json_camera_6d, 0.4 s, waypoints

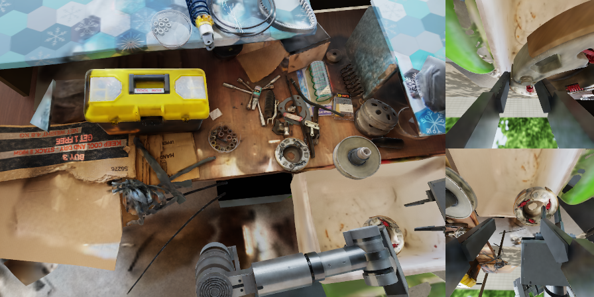R 496 175 672, -35 35 87, 20 93 -30, 54. L 469 291 739, 57 15 81, -20 -93 32, 28. Camera 851, -2 -31 -95
{"right": {"position": [0.496, 0.175, 0.672], "rotation": [0.917, -0.069, 0.392, 0.199, 0.933, -0.301], "gripper": 0.054}, "left": {"position": [0.469, 0.291, 0.739], "rotation": [-0.798, 0.342, 0.496, -0.200, -0.927, 0.317], "gripper": 0.028}}

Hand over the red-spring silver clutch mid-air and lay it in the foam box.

{"right": {"position": [0.457, 0.207, 0.766], "rotation": [0.918, -0.069, 0.391, 0.197, 0.934, -0.298], "gripper": 0.049}, "left": {"position": [0.469, 0.290, 0.739], "rotation": [-0.798, 0.340, 0.497, -0.199, -0.928, 0.315], "gripper": 0.000}}
